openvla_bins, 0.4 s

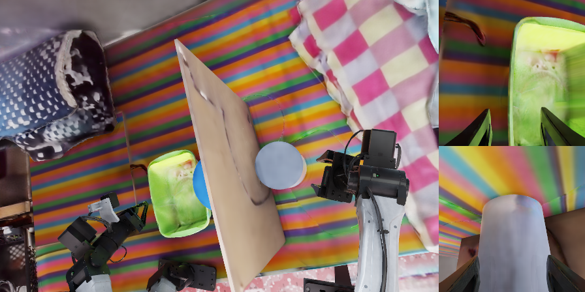R 245 67 716, -28 -2 96, -24 97 -5, 60. L -237 183 861, 33 -47 82, 76 -38 -53, 45. Camera 871, -35 -12 -93

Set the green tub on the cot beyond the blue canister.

128 128 128 128 128 128 155 120 131 102 128 128 128 118
